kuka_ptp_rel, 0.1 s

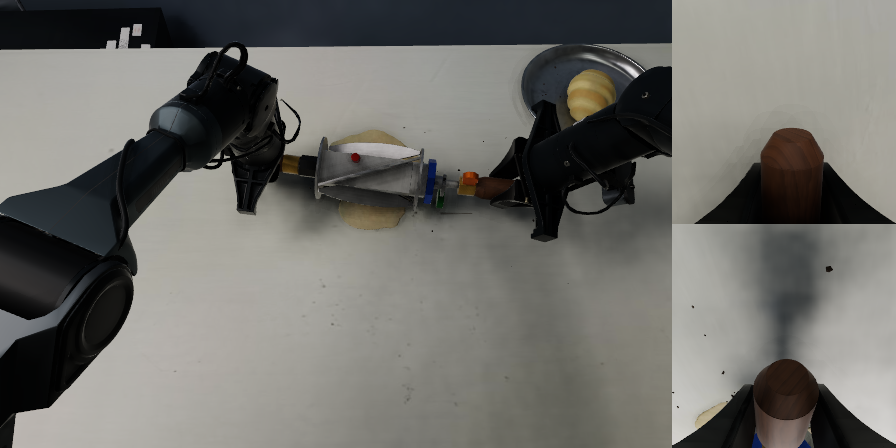R joints 13 123 -82 35 46 76, 448 -188 49, 21 40 -89, -98 13 -17, 28. L joints -15 136 -109 7 50 -108, 503 109 34, 32 -2 -95, 93 -15 32, 27. Camera 66 22 640, 49 -1 -87, -1 -100 0

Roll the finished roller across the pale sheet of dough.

R: PTP_REL {A1 -0.18, A2 1.00, A3 -1.35, A4 0.36, A5 -0.80, A6 -0.99}
R: GRIP(0.0)
L: PTP_REL {A1 0.15, A2 1.08, A3 -1.54, A4 0.46, A5 -1.22, A6 -0.14}
L: GRIP(0.0)
